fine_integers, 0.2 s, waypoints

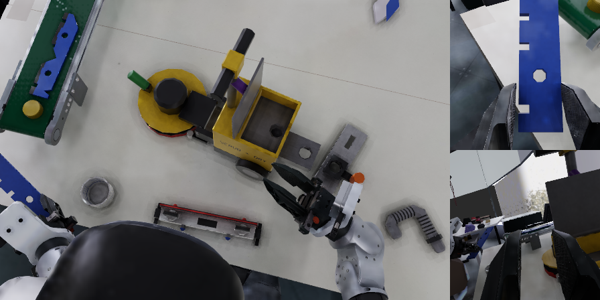R 229 -73 171, 34 88 34, 93 -26 -24, 24. L 111 289 86, 50 70 -51, 83 -55 7, 36. Camera 83 -36 761, 27 7 -96, 24 -97 0
22918,-7268,17113,-12142,-6207,-14385,2387,11106,28877,8565,-21089,-11932,-12537,3566

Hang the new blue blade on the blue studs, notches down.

20165,-1933,19424,-9299,-4585,-13806,2228,13945,23701,12316,-21989,-8471,-17211,2000
